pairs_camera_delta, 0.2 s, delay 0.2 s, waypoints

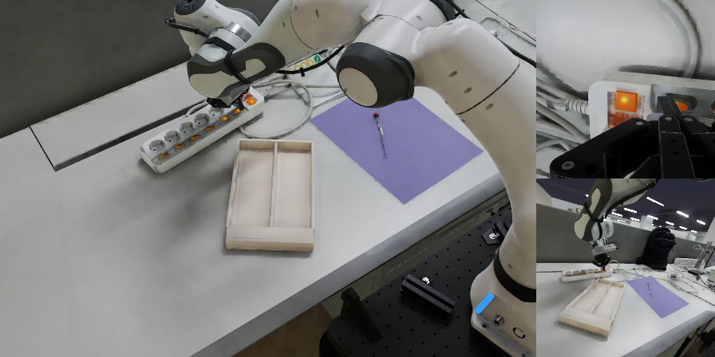R -70 -176 1514, 21 47 86, -73 66 -18, 0. Camera 1115, 0 -64 -77

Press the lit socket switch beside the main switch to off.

position x=+6 y=+0 z=+4 rotation rx=-0.3 ry=+0.0 rz=-0.1
